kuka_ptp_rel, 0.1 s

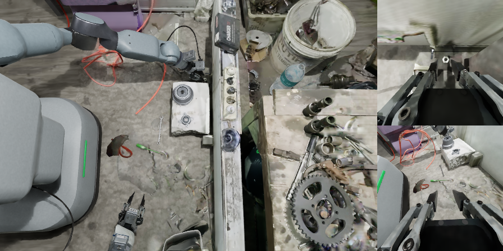R joints -85 35 19 104 20 -8 -53, 278 -165 222, 15 76 -64, 95 -29 -13, 39. L joints 34 -53 15 -40 -51 21 8, 591 444 30, 56 -3 -83, -4 -100 0, 32. Camera 491 -115 1185, 1 24 -97, 100 -5 -1

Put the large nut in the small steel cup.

R: GRIP(39.5)
L: PTP_REL {A1 -0.04, A2 0.00, A3 0.00, A4 0.11, A5 0.04, A6 -0.01, A7 0.06}
L: GRIP(32.4)
